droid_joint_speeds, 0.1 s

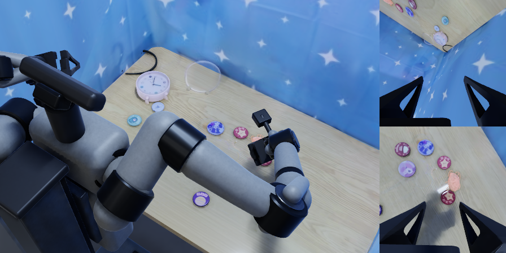R joints -35 73 -50 -111 33 27 -31, 440 -243 85, 30 41 -86, 85 -52 5, 72. L joints -161 160 -122 -141 -40 -62 -74, 197 269 341, 76 3 -65, -37 83 -41, 90. Camera -330 -496 1177, 52 35 -78, 56 -83 0

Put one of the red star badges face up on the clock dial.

[0.28, -0.17, 0.21, 0.38, 0.19, -0.35, 0.21, 0.20, 0.00, 0.00, 0.00, 0.00, 0.00, 0.00, 0.00, 0.01]
